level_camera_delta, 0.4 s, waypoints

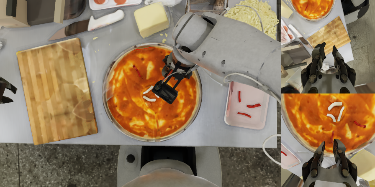R 18 775 58, -21 93 -29, -82 0 58, 26. L -398 551 -4, 41 90 -15, -34 0 -94, 20. Camera 833, -11 99 -1, 99 11 0

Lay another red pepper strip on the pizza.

R644486451502454499501 L500500500500500500501
